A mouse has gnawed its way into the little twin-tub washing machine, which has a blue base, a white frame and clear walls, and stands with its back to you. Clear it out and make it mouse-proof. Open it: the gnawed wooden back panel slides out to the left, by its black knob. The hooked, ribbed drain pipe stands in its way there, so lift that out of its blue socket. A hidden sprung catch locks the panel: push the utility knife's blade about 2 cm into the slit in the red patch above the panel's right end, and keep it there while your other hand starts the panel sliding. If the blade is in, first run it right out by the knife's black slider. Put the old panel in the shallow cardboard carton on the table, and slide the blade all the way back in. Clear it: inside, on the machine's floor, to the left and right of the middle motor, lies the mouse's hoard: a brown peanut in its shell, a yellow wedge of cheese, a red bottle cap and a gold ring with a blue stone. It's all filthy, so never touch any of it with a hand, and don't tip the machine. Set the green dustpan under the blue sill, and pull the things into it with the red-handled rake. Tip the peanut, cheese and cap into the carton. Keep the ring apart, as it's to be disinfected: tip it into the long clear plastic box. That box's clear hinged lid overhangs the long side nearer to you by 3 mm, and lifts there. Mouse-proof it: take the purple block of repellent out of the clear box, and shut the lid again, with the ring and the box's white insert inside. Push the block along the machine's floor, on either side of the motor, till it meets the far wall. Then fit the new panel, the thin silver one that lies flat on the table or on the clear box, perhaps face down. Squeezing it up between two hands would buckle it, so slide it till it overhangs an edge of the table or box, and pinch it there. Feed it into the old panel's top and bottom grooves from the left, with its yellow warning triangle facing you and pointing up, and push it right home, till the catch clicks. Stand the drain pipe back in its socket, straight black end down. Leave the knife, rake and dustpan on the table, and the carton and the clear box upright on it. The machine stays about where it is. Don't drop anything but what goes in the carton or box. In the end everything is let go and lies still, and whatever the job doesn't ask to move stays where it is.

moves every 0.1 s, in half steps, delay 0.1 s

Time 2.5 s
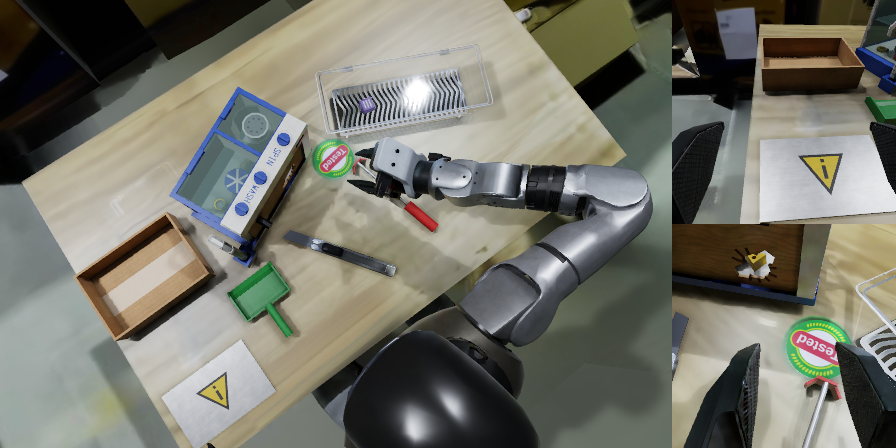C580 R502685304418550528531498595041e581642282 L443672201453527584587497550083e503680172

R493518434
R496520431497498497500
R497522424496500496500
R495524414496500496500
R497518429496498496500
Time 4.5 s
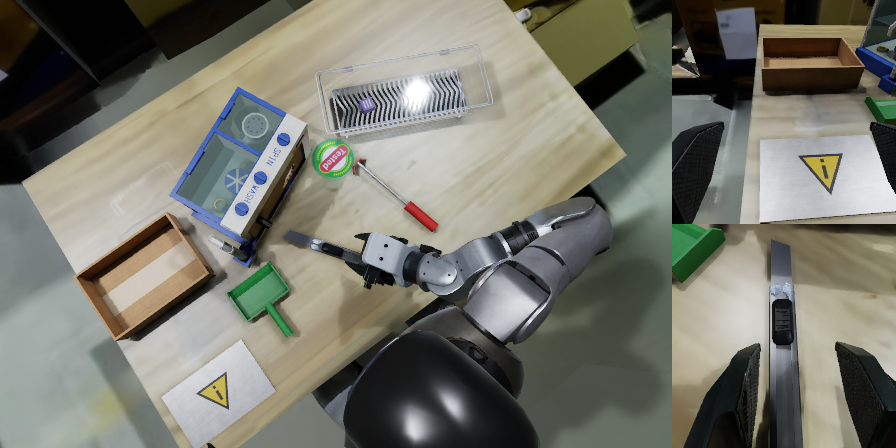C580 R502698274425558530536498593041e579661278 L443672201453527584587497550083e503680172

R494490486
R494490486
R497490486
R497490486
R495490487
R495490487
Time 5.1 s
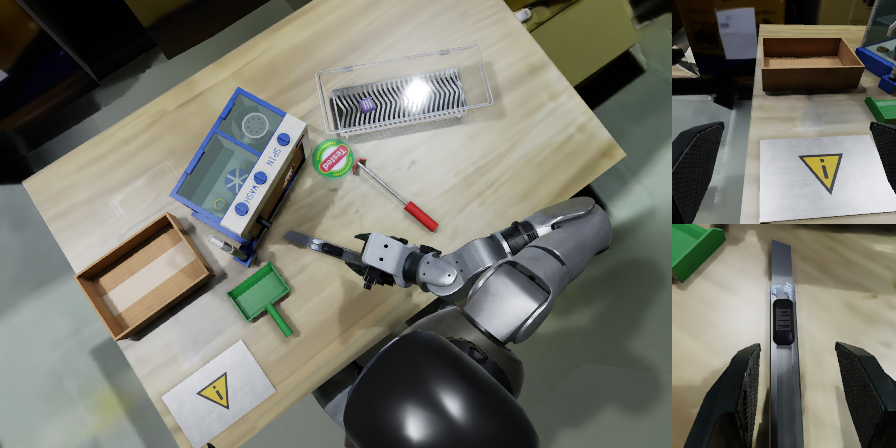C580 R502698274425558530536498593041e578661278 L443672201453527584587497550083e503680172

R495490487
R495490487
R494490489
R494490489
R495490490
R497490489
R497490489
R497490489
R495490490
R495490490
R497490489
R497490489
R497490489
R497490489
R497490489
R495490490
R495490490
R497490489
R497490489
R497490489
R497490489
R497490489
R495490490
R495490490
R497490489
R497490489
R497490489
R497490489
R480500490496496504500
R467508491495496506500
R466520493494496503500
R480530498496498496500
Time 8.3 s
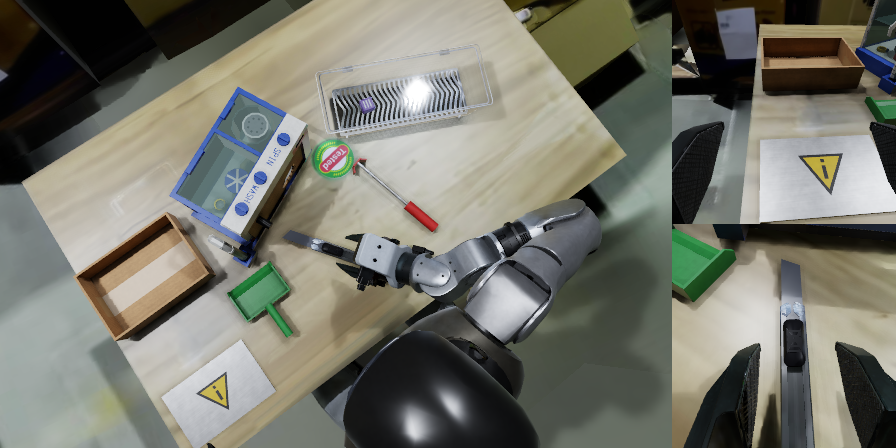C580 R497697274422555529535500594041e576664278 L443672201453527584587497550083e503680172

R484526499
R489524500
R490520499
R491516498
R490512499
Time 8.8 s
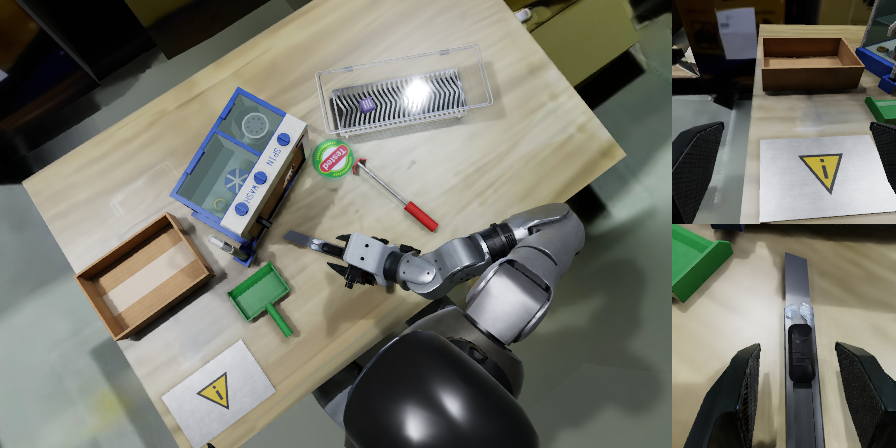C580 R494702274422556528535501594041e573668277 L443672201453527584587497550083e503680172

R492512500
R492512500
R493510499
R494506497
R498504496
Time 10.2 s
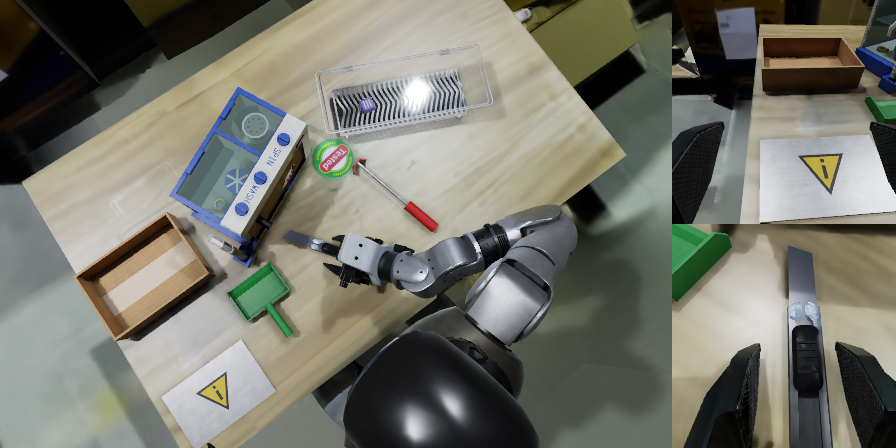C580 R492704274423557527534501594041e571670277 L443672201453527584587497550083e503680172

hold
R501502499499500501460
R501502501500500500460
R501500501500500500474
R501502501501500499485
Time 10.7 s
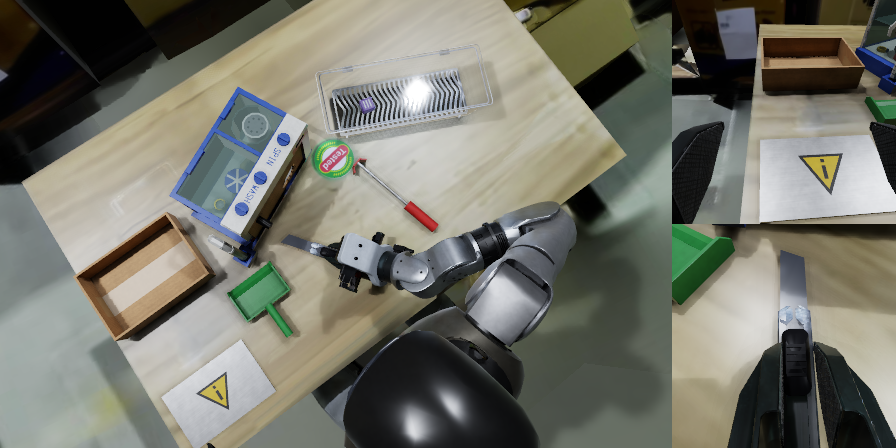C580 R492704274422556527534502594016e571670278 L443672201453527584587497550083e503680172

R501502501501500499485
R501502501500500500485
hold
hold
hold
hold
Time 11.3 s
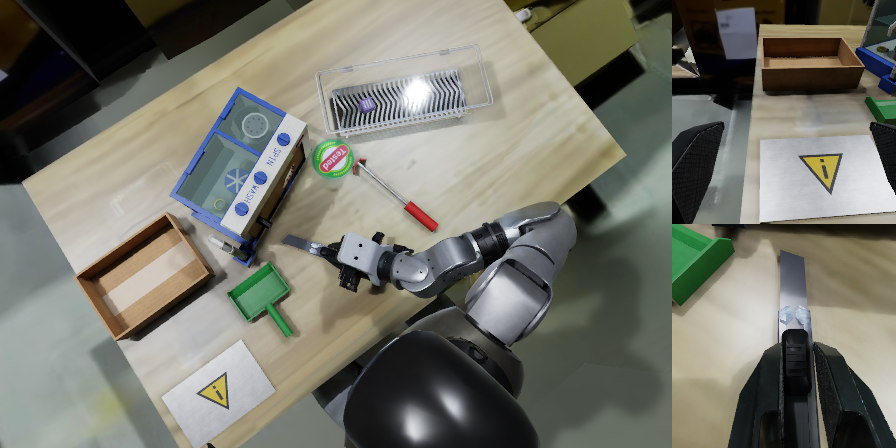C580 R492704274422556527534502594016e571670278 L443672201453527584587497550083e503680172

R503500500501500499525
R503500500501500499525
R501500499501500499519
R500498500
hold
R499496499
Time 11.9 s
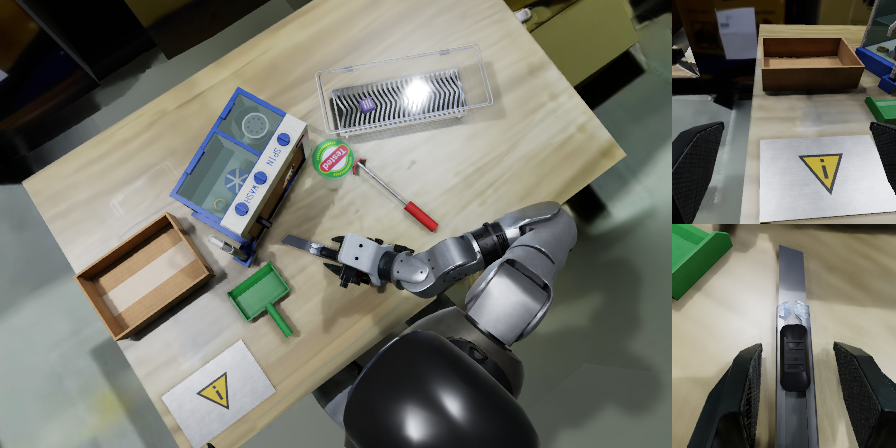C580 R492705274422557527534502594039e571669278 L443672201453527584587497550082e503680172

R499496499
hold
R499496499
R499496499
hold
R526472505500498503500
R551446509500494506500
R518454530498488520500
R468472544494484536500
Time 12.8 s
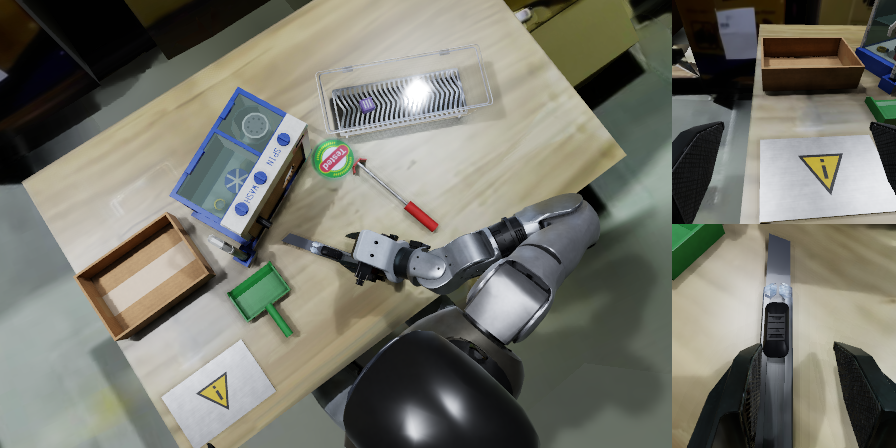C580 R499701275422557525531501595039e576663280 L443672201453527584587497550082e503680172

R457494550496488531500
R490498520503500514500
R510492493507508504500
R517490475507512498500
R516490474507508498500
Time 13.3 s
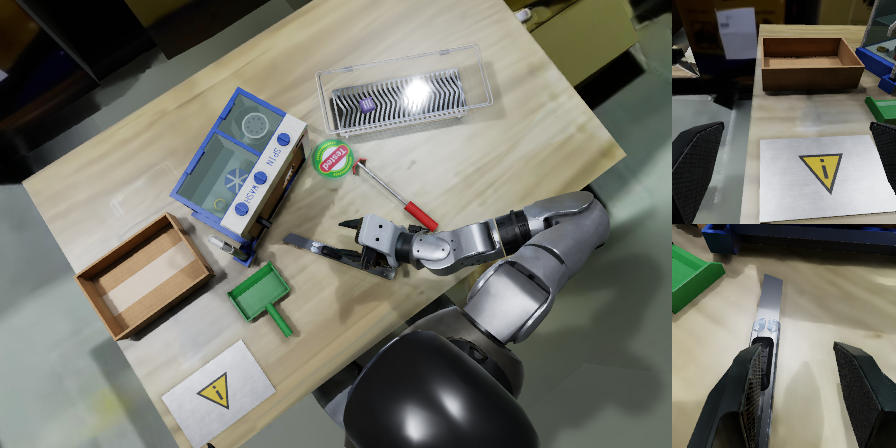C580 R496699279414546523528505596039e578660279 L443672201453527584587497550082e503680172

R515494478504506498500
R512496484504506498500
R508496486
R508498486501504499500
R509500487
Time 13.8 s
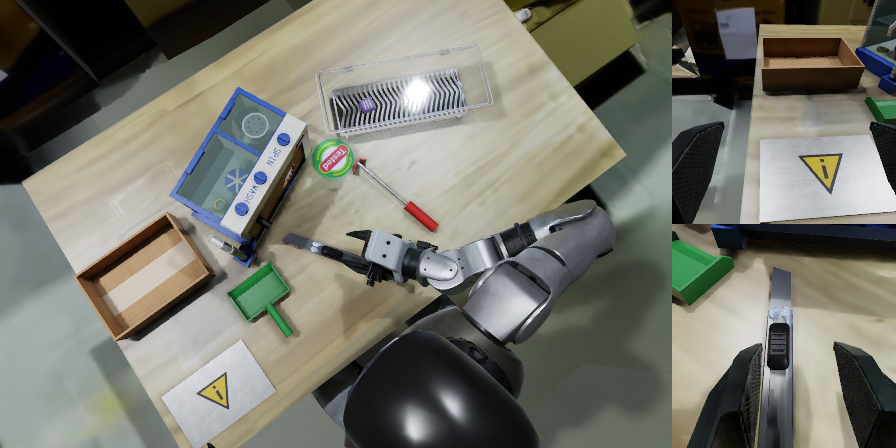C580 R499698275416547528533502594039e579661277 L443672201453527584587497550082e503680172

R508500486501504499500
R507498487
R504498490
R505500494
R503502497
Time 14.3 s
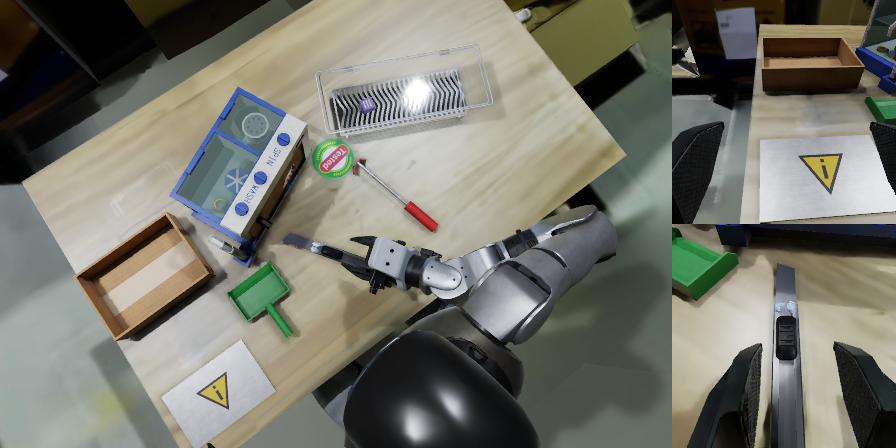C580 R500697273417547530535500594039e580661275 L443672201453527584587497550082e503680172

hold
hold
hold
R489514500500502500500
R479524502
R478532504
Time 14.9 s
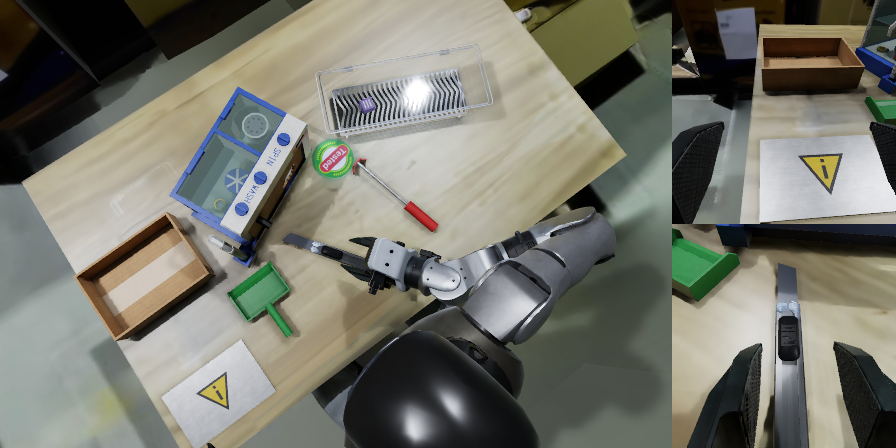C580 R499698273417546531535501594039e580663275 L443672201453527584587497550082e503680172

R483532504
R487526502
R490522502
R490518502
R490516502
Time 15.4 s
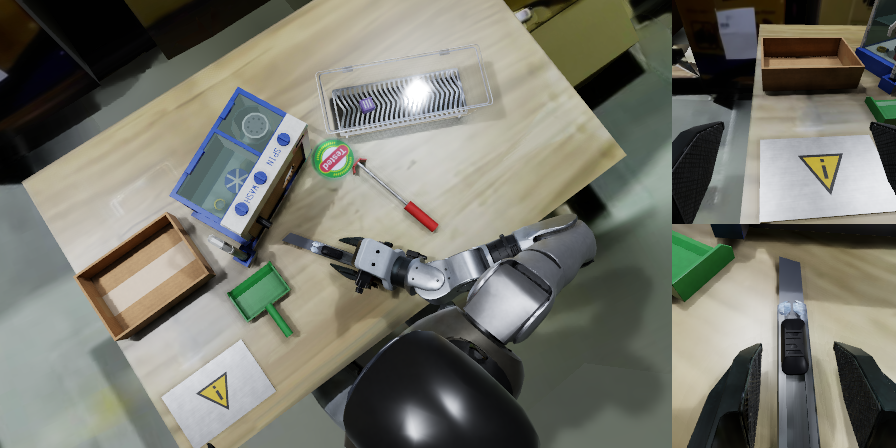C580 R495703274417547532536501593039e576668273 L443672201453527584587497550082e503680172

R492514500
R493514502
R492512503
R493508502
R497506500
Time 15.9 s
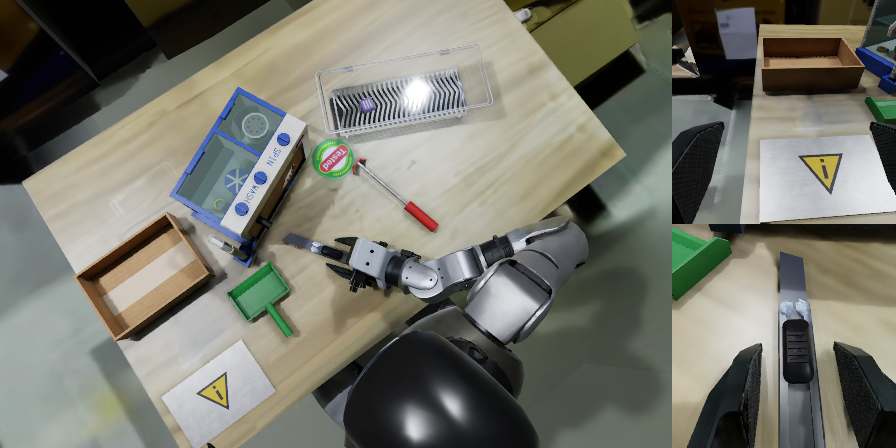C580 R493705274417547532536500593039e574670273 L443672201453527584587497550082e503680172

R499504499
hold
hold
hold
R499502501501500499461
R499502501501500499461
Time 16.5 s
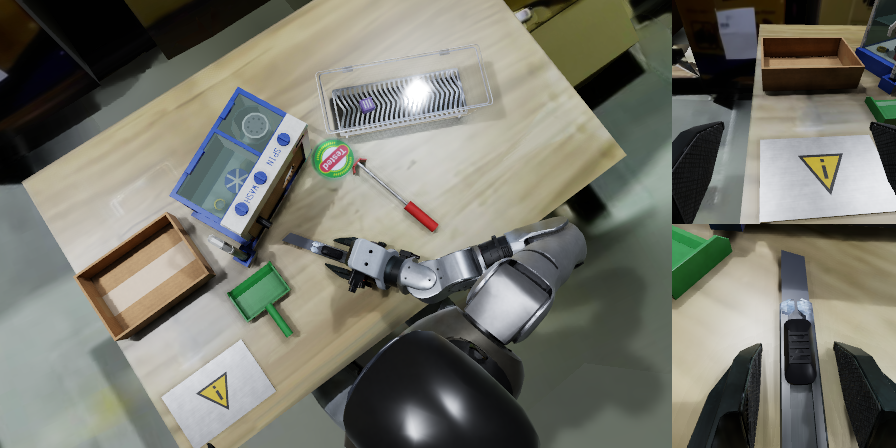C580 R493706274418547531536500593032e574671273 L443672201453527584587497550082e503680172

R500500500500500500476
R500500500500500500480
R500500500500500500480
R500502500500502500480
hold
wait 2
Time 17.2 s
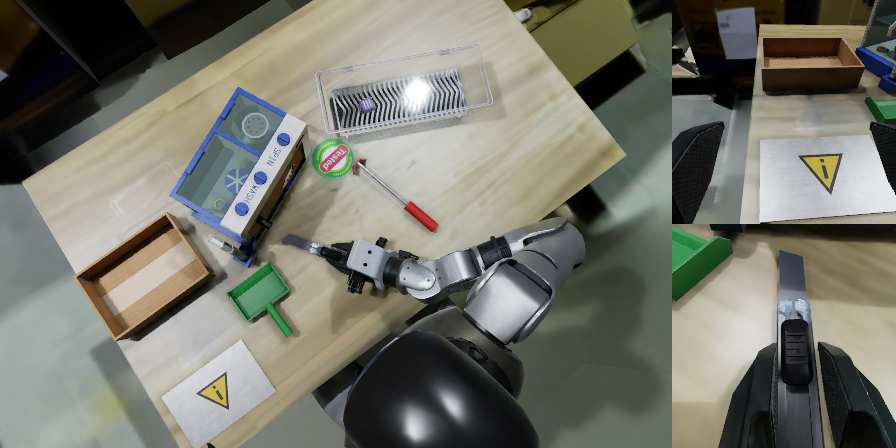C580 R493706274417547532536500593021e574670273 L443672201453527584587497550082e503680172

hold
R505460507499500499490
R508420512498500496490
R514416532493498496490
R520440549488498495490
R527462563487500493490
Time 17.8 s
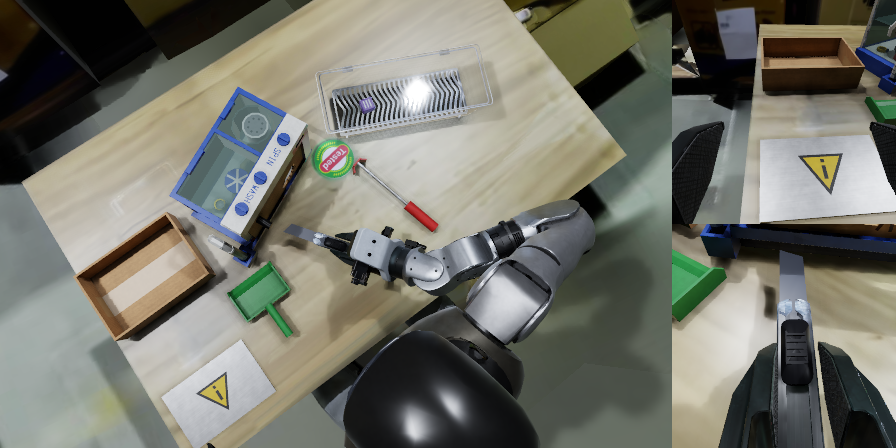C580 R496697278420551531535498594021e575662279 L443672201453527584587497550082e503680172

R524444571483504495490
R524428580480506492490
R516406572493514505490
R496384564507520522490e523436472
R480368557523522537490
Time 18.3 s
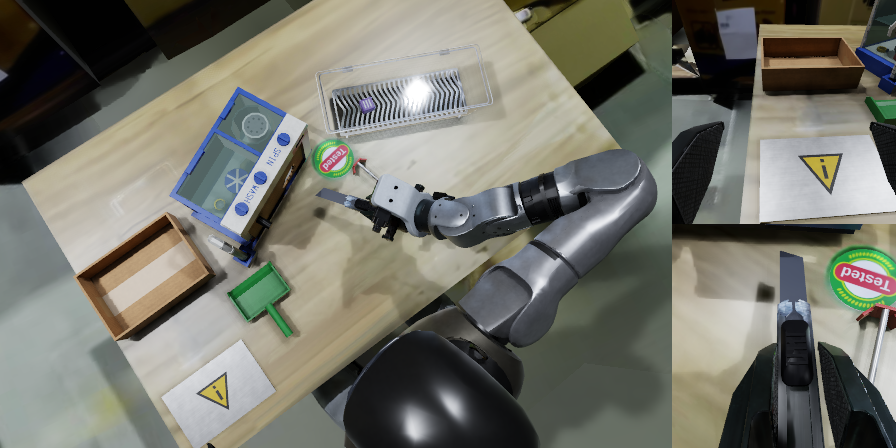C580 R507689293430565530541503591021e578634285 L443672201453527584587497550082e503680172

R484372550532518533490
R494426524520510516490
R496462510512504508490
R493484496504498504490
R493488493
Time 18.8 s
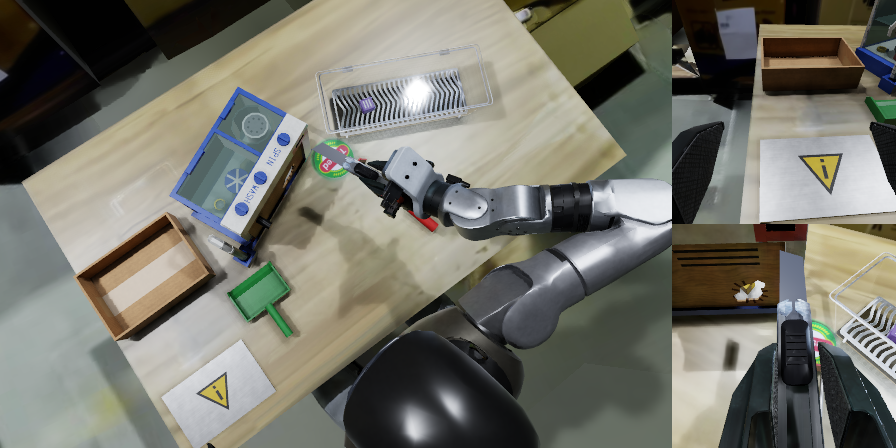C580 R506673301426549546552499585021e585635277 L443672201453527584587497550082e503680172

R490486493502496504490
R490484496503496506490e501506499
R490484496503496506490e503510497
R494490495
R497496492
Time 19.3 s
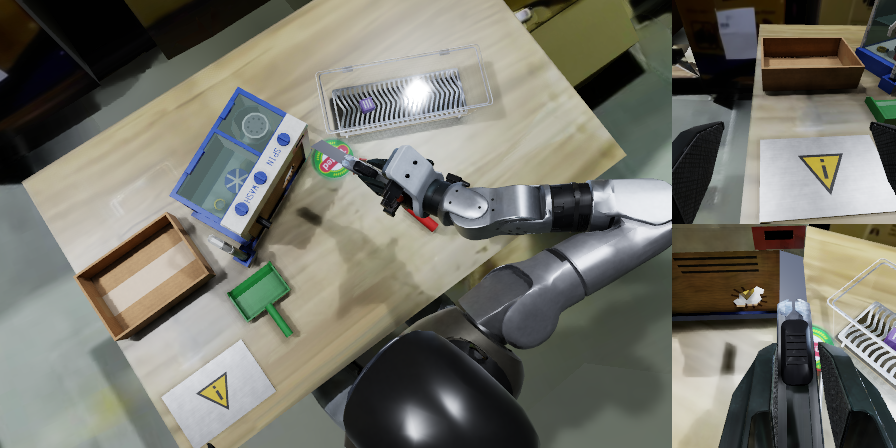C580 R506672301425547547552499585021e585635277 L443672201453527584587497550082e503680172

R494492492
R494492492
R493492493
R491488495
R491488495
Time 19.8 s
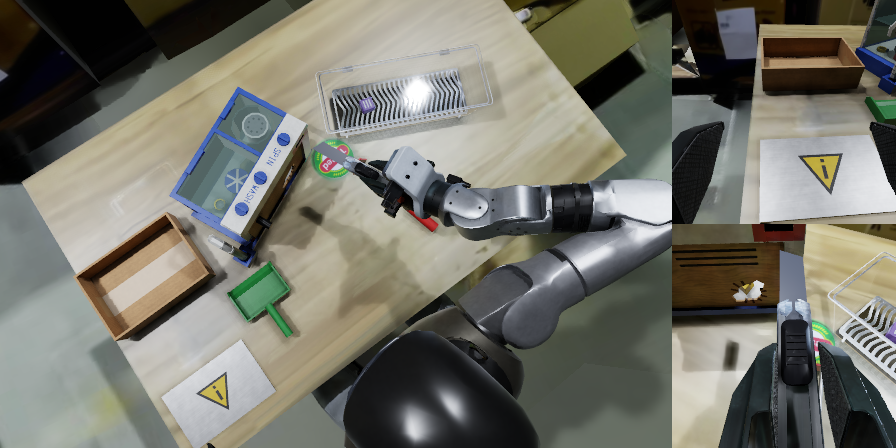C580 R506673301426548546552499585021e585635277 L443672201453527584587497550082e503680172

R494490495
R494490495
R494490495
R491490495
R491490495
R494490495
R494488495
R493488496
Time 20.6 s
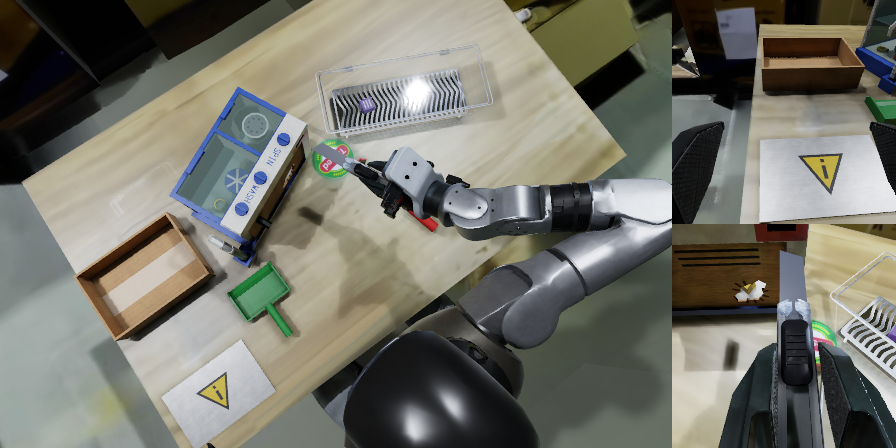C580 R506673301426549546552499585021e585635278 L443672201453527584587497550082e503680172

R491488495
R493490493
R493490493
R490488493502496507490 L507490528496514504460
R487486491502494510490 L514478556493528510460
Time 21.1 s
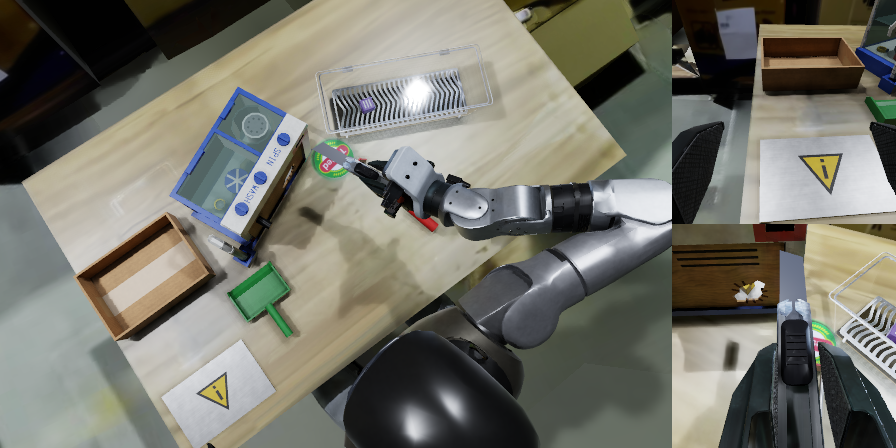C580 R506672301426548546552499585021e585635277 L443672201453527584587498549075e503680172

R488486492503494508490 L513480553493526510462
R491488495502494507490 L516478556495528509481e482480475
R494492497502494507490 L518476566493532510492e472474471
R496494499503496506490 L515478557495528509500
R499496504503498506490 L517476559496530510500
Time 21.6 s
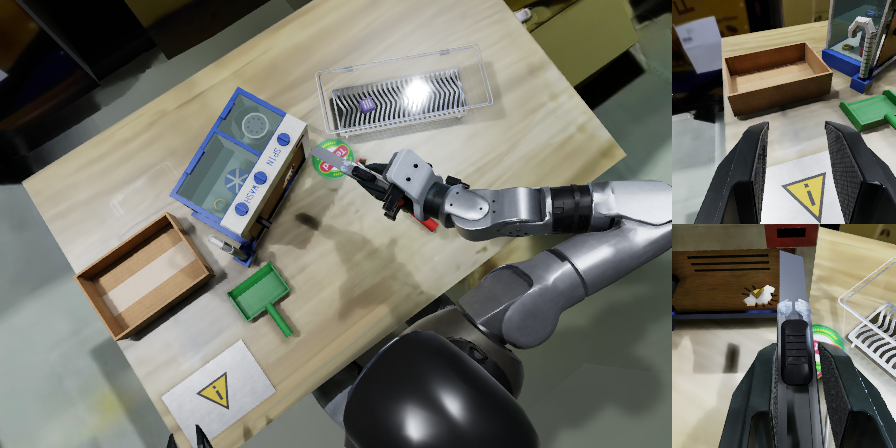C580 R505672300422546543549501587021e585635277 L445667213469529591595508530030e497677168

R500498508503500506490 L517474564495532512500
R499496510503500506490 L513478553495526509500
R499496510504500504490e497492503 L515482555493526507500e453476492
R499498510504500504490e497492503 L517478562492530509500e440468494
R499496510 L515480552496528507500
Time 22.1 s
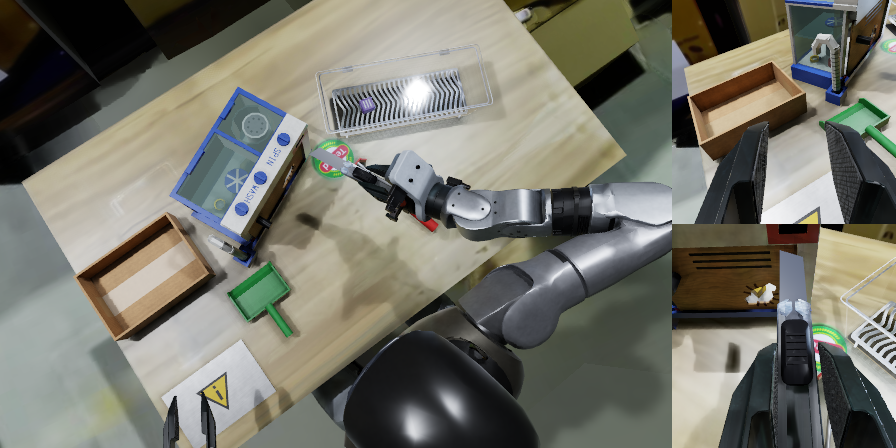C580 R506673300421545543549502587021e586636276 L448662226487533594598517508030e487673167

R499496510503498506490 L515480552496526507500
R500498508503498506490 L515478560493530510500
R500498508504500504490 L512482549495524509500
R499498510504500504490 L517490546492524506500
R499498510503498506490 L522488553491530510500
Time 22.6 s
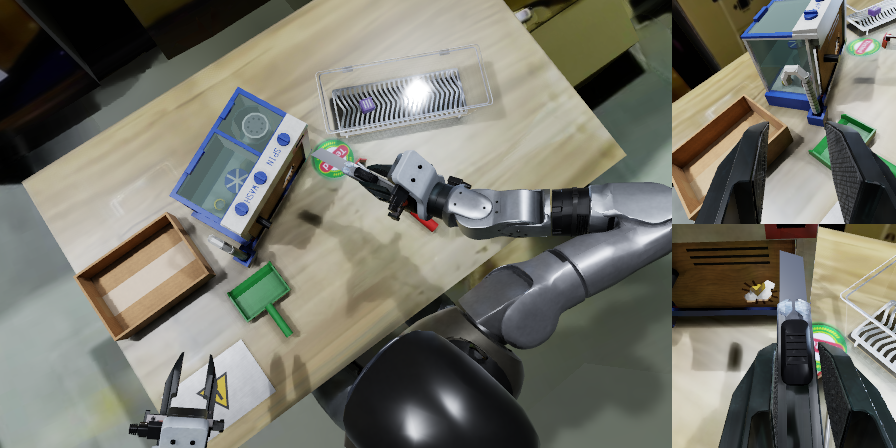C580 R506674300420543542548503588021e586635276 L452657238505536593596525485030e473667170

R500500511503498506490 L529486560487536518500
R502500510505498507490e497494503 L534494558487536518500
R502500510506498505490e496494504 L539502552485536519500
R502500510506498505490 L542504546485534522500
R500498511506500505490 L544510541484534523500
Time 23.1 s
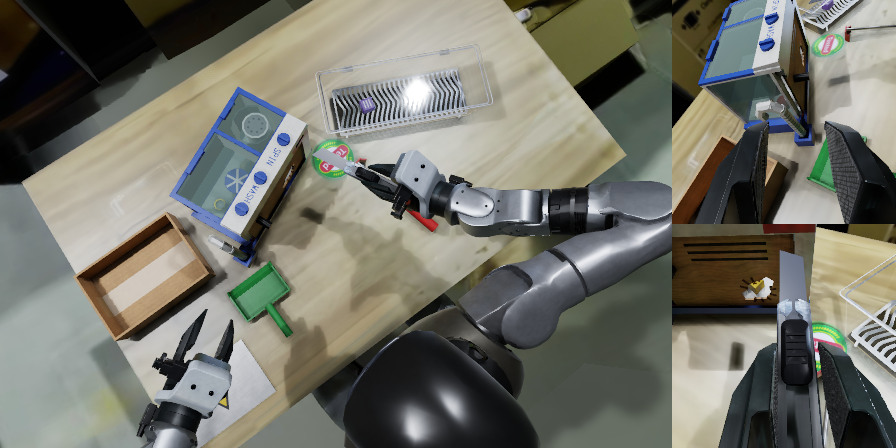C580 R507676301419541541546503589021e586636276 L461655251524547585582536456030e461658177

R500500511504500504490 L544514538484532523500
R502500510504500504490 L545520534484530526500
R503502511504498504490 L546524529483528528500
R503500511506498505490 L551528525483528530500
R503500511506498505490 L553530522483528530500
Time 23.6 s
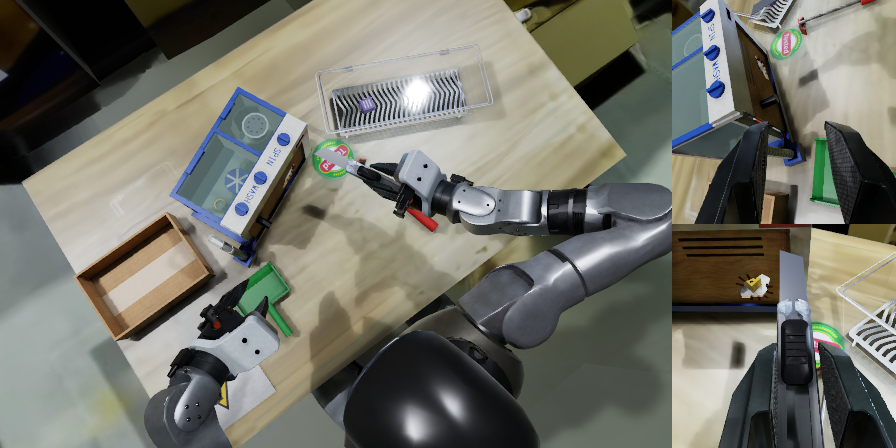C580 R508678302417539541545502589021e586637276 L473658259534562570559543432030e454651188

R502500510506498505490 L555536518483528530500
R502500510504498504490e496498507 L553534519483526530500
R502500510504500504490e496498507 L546534518484524532500
R503500511504500504490 L539532517486522536500
R503500511506500505490 L526532516487520537500
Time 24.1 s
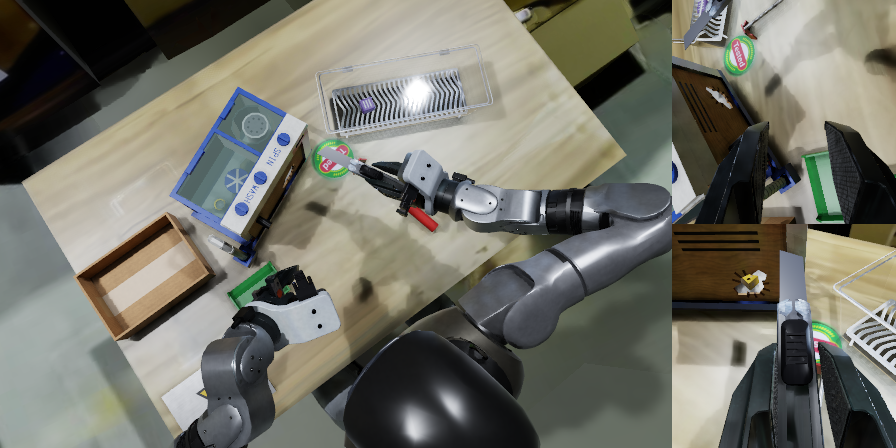C580 R509680303416537540544502590021e586638276 L487665262534578552530544415030e451645203

R502502510507498504490 L518530519489520539500
R500502508506498503490 L506528520490518540500
R500502508506498503490 L497524521495516541500
R502502510504498504490 L484522520496514543500
R502502510506498505490 L477520522498514544500
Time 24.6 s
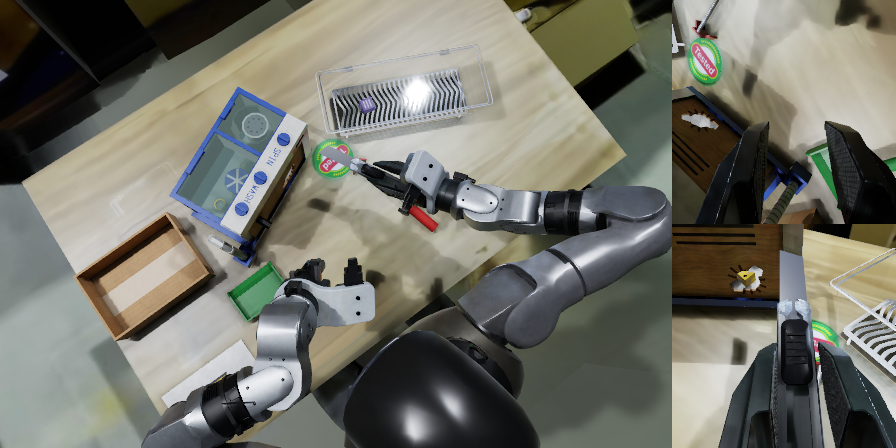C580 R509681303415535540543501590021e586640276 L492673264518591539501539408030e453637217

R502502507504498504490 L468516523499512545500
R500502506506498503490 L463514523500512547500
R500502506506498503490 L456512522503512547500
R499500507504498504490 L450512522505512548500
R500502508504498504490 L441510522506510549500
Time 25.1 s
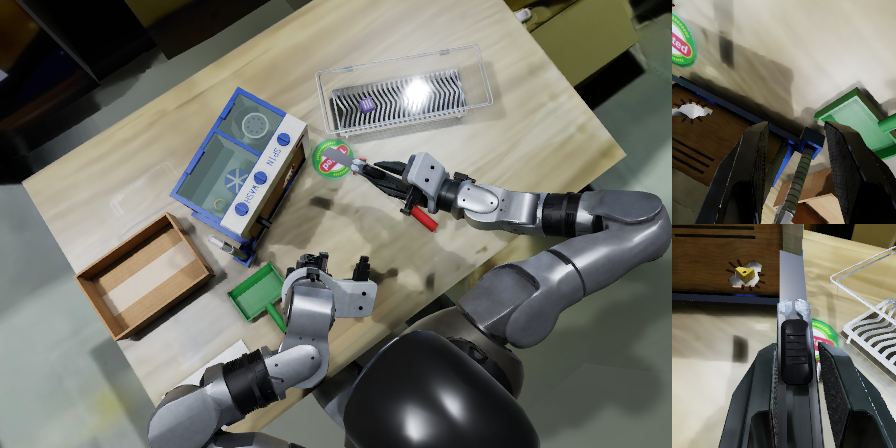C580 R510683304414533539542500591021e586643275 L486679265491594533479531407030e456630223

R499502507504498504490 L439508522508510551500
R500502506506498503490 L437506524509512549500
R500502506506498503490 L436506522509512549500
R500500506504498504490 L439504522507510545500
R499500507504498504490 L446502521509508541500
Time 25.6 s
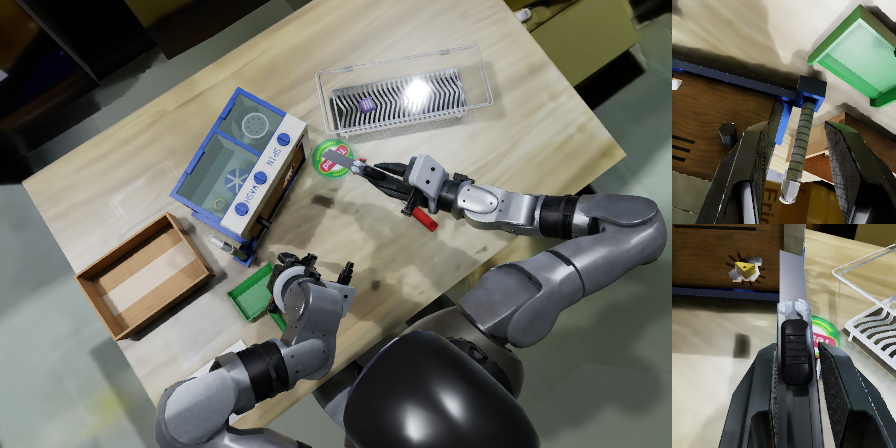C580 R510685304413531538540499592021e587645275 L474684267463586535461520410030e460626227

R499498507504498504490 L454500520507508534500
R499496507 L471492520509506522500
R500496506 L475490518508504518500
R499494507 L479490516508504518500
R499494507 L479492516508506518500
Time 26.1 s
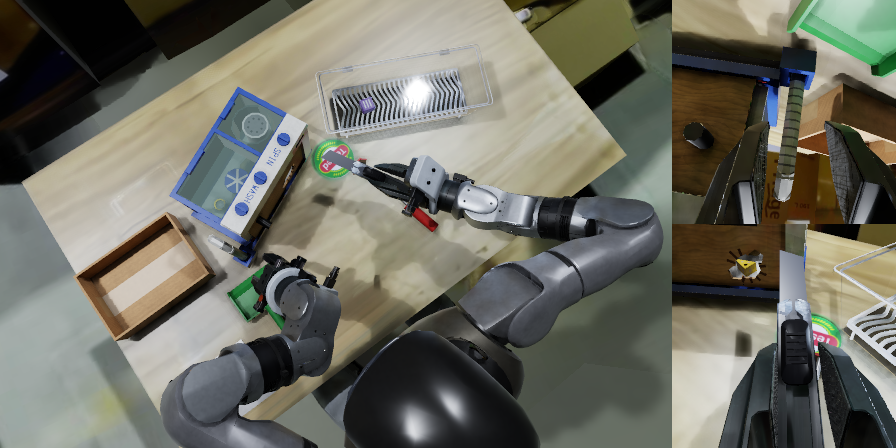C580 R510687304412530538539499592021e587647274 L467687267450579536455511412030e462625230

R499494507 L481490518508504515500
R499494507 L481488518508504512500
R497492506506498503490 L484488518508504512500
R497492506 L485488516508504512500
R499494507 L487488518508504512500
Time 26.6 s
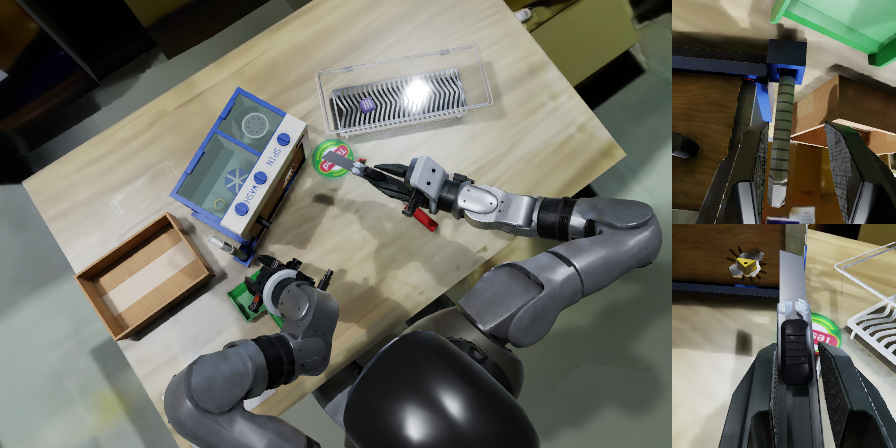C580 R510687304412530537539498592021e587647274 L464689266445575536452507412030e463626232

R499494507 L488486519508504512500
R499492507 L491484519507504510500
R497490506 L494484519507502507500
R499490507 L495482517509502505500
R499490507 L495482517509502505500
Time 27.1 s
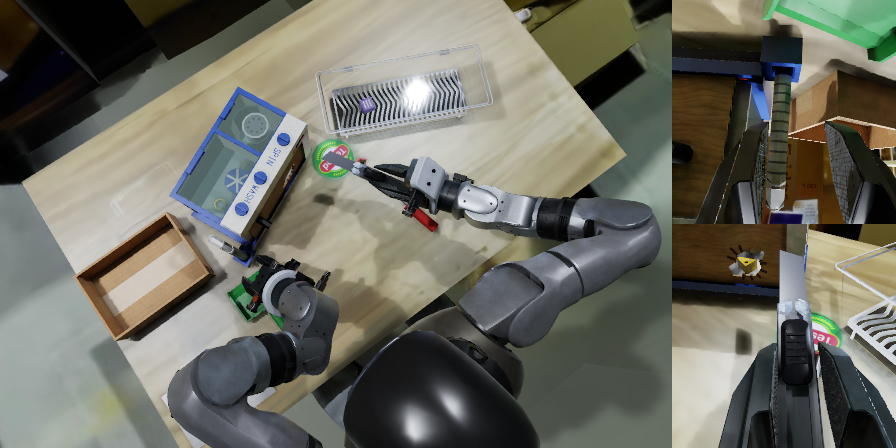C580 R510687304412529537538498592021e587648274 L462690266442573536451505413030e464626233

R499490507 L495482517509502505500
R499492507 L495484517507502504500
R499492507 L498484517507504504500
R499492507 L498484517507504504500
R497492506 L496484516507502504500
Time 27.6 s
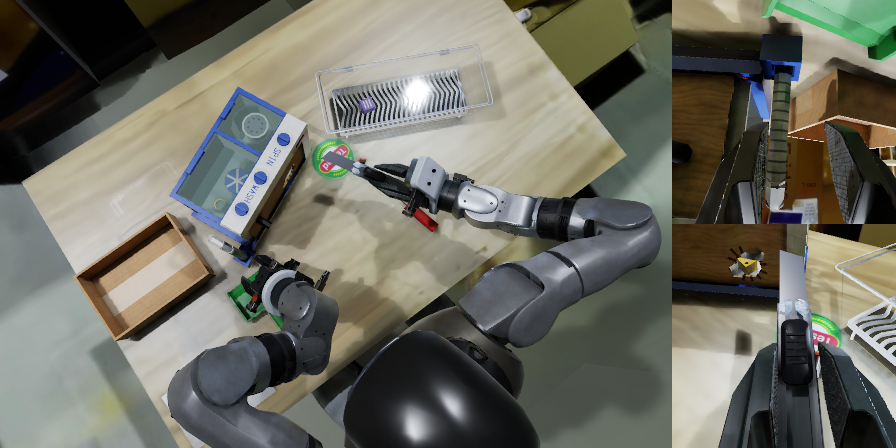C580 R510687304412529537538498592021e587648274 L462690267442573537451505413030e464626233

R497492506 L496482516507502504500
R497492506 L496482516507502504500
R497492506 L496484516507502504500
R497492506 L495482517509502505500
R499494504 L496482516507502504500
R499494504 L496482516507502504500
R499494504 L498484517507502504500
R499494504 L497482519509502505500
R499494504 L498482517507502504500
R499496504 L498484517507502504500
R499496504 L498484517507502504500
L498482517509502502500
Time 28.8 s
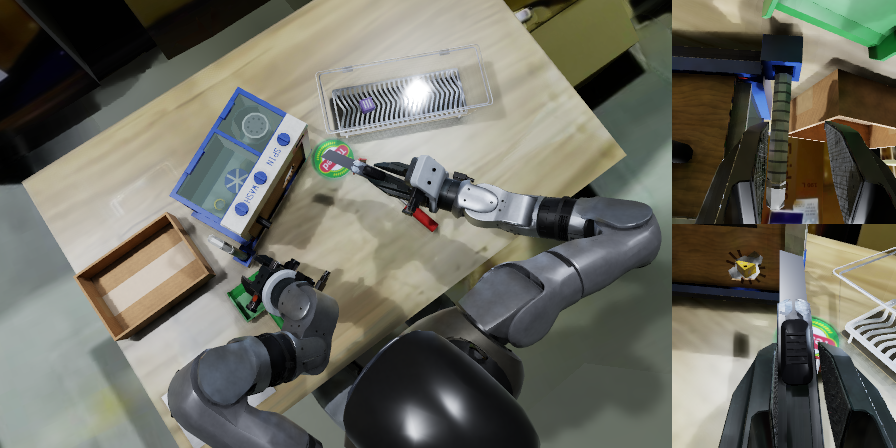C580 R510687304412528537538497592021e586648274 L462690267442573537451505413030e464626233

L498482517509502502500
L498482517507502504500
L496484516507502504500
L496484516507502504500
L498484517507502504500
L496484516507502504500
L498484517507502504500
L498484517507502504500
L496484516507502504500
L498484517507502504500
L498484517507502504500
L496484516507502504500
L498484517507502504500
L498484517507502504500
L498484517507502504500
L498484517507502504500
L490492523509504505500
L484502529509504505500
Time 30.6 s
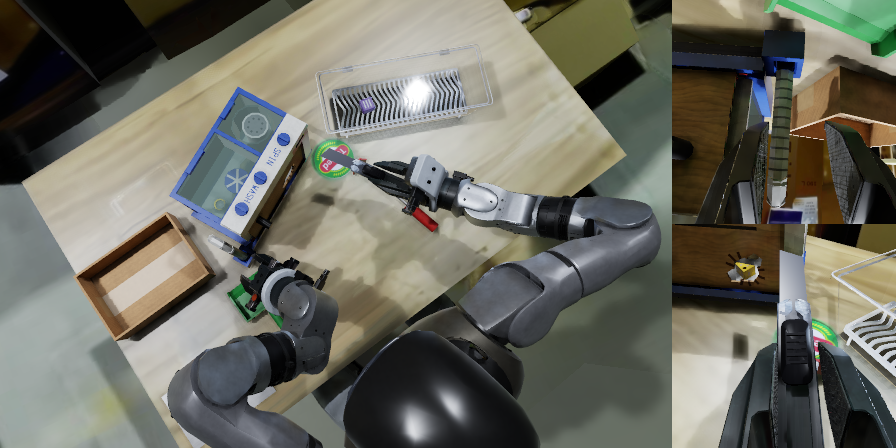C580 R510686305412528537538497592021e586648274 L462689267442572537451506413030e464626233

L480510528507504504500
L482510522504502504500
L484506518
L486504515
L488504513
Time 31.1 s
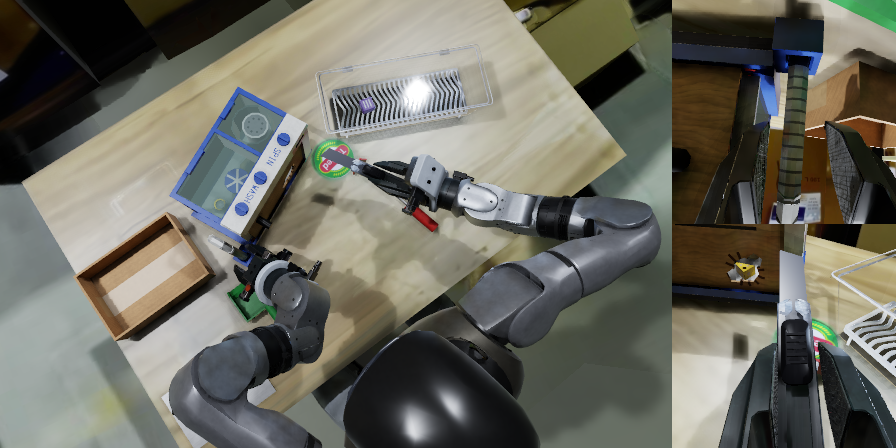C580 R510686305412528537538497592021e586648274 L459691271441570540450507414030e463629233

L489502512503502503500
L491502510
L489502512504502504500
L492502512
L493498510
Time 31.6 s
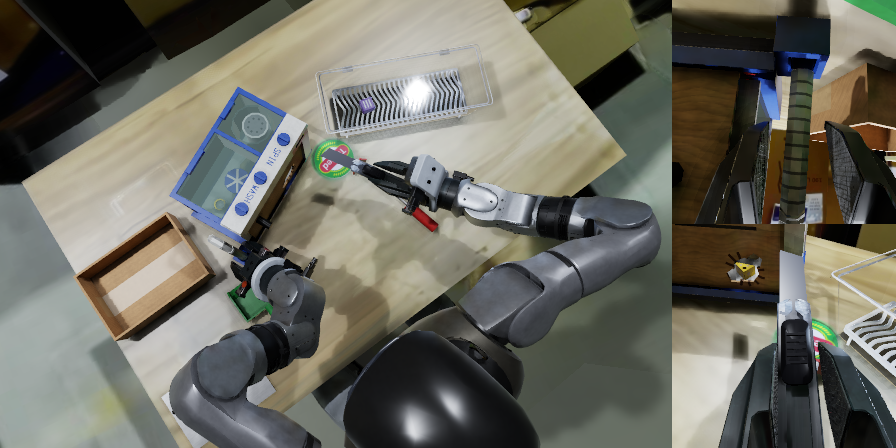C580 R510686305412528537538497592021e586648274 L457693273441569541449508414030e463630233

L496496507
L497496506
L497496506
L497494506
L497494506
L497494506
L497494506
L497494506
L497494506
L497496503
hold
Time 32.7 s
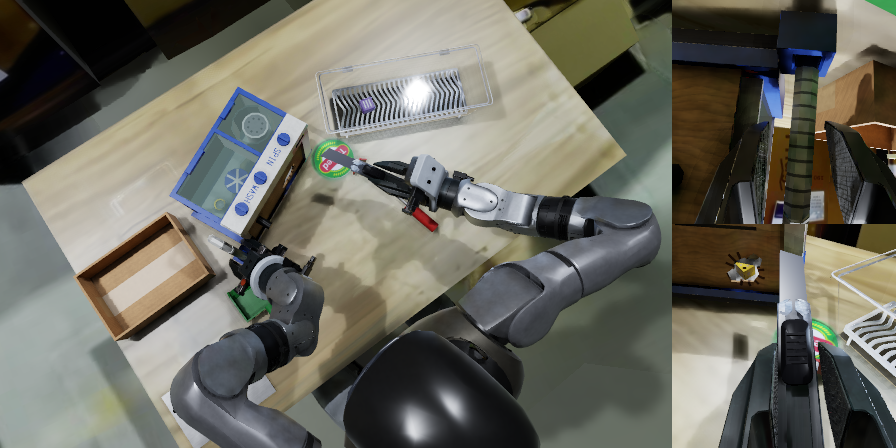C580 R510686305412528537538497592021e586648274 L457693274440568542449508414030e463630233

hold
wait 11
L500500500500500500470
L500500500500500500470
L500500500500500500484
L504500504501502499488
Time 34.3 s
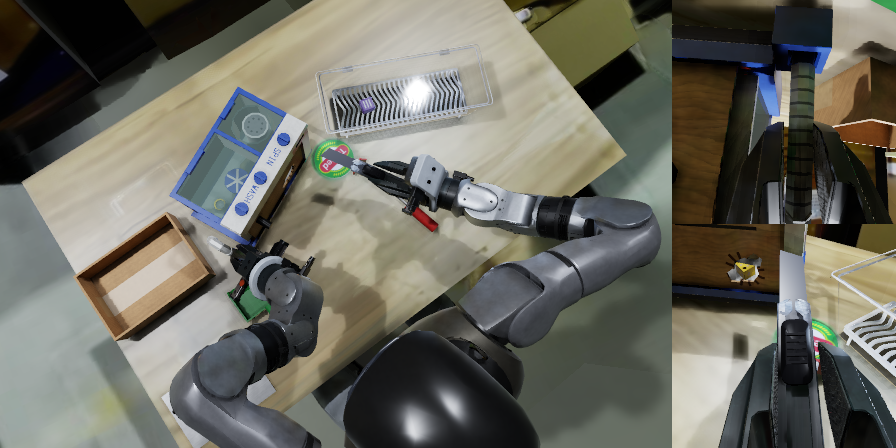C580 R510686305412528537538497592021e586648274 L456693273440568541449507414013e463630233

L503500503501500499488
L503500503501500499488
L503500503
L503500503
L503500503
L503500503
L503500503
L514474491497496486490
L525446476492492476490
L540446474491488465490
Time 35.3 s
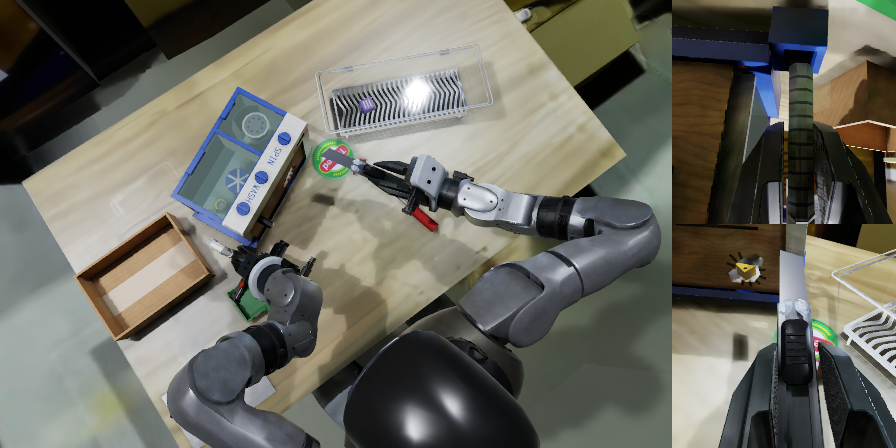C580 R510686305412528537538497592021e586648274 L457690273442571540451510413013e462629231

L550474470488486459490
L555496469487486455490
L551494474491484456490
L553498475491484456490
L553502475491484456490
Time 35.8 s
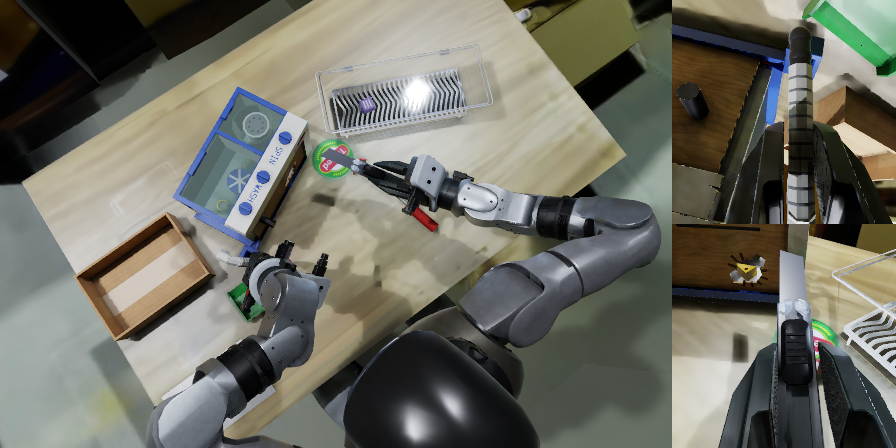C580 R510686305412528537538497592021e586648274 L466684268462587532466520408013e458624223

L553508475490486455490
L551514477490486455490
L553522478491486456490
L553528481493486458490
L552532482494484456490
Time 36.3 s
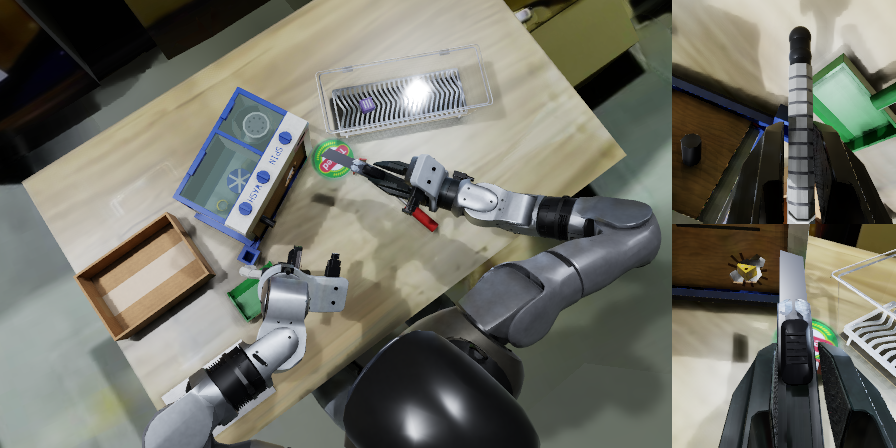C580 R510686305412528537538497592021e586648274 L477687264490596525485523404013e455631219

L552534482493486455490
L552532482493486455490
L552528482494486456490
L552522482494486456490
L552518482494488456490
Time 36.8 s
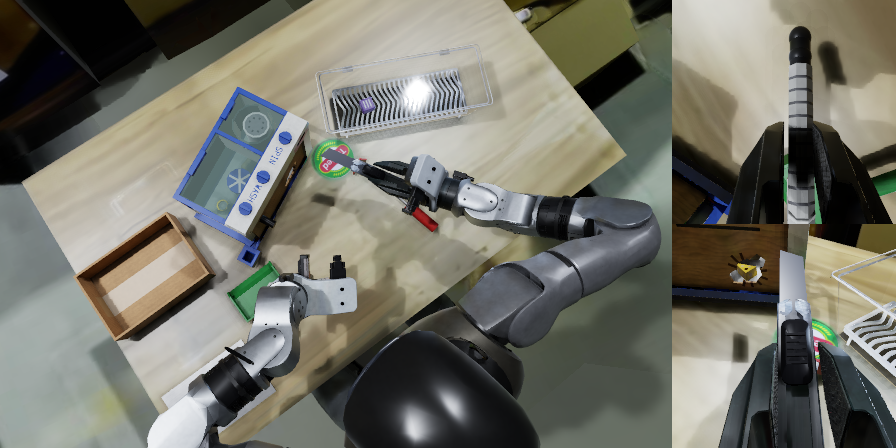C580 R510686305412528537538497592021e586648274 L487696260519596521505520402013e453642216

L549512482494488456490
L550506481494488454490
L550502481494488454490
L552498480494488454490
L552498480494488454490
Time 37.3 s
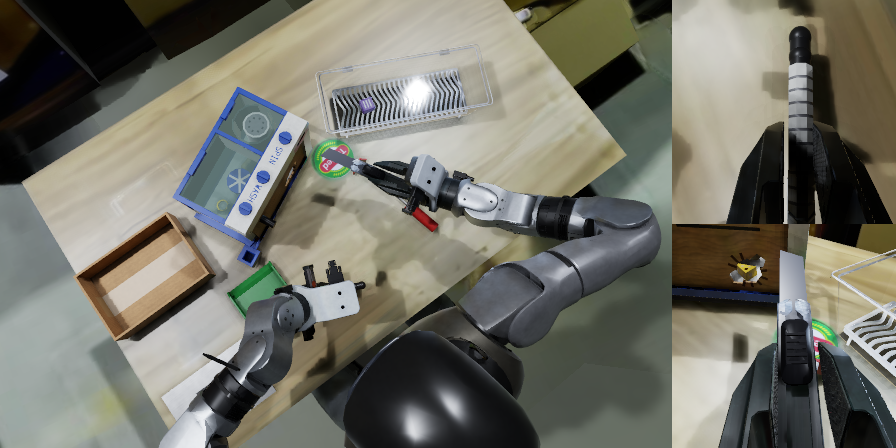C580 R510686305412528537538497592021e586648274 L497700257546586521524511404013e453652209

L550500478493490455490
L542502478493496466490
L529514478492500479490
L520522478492502488490
L519528479490504491490
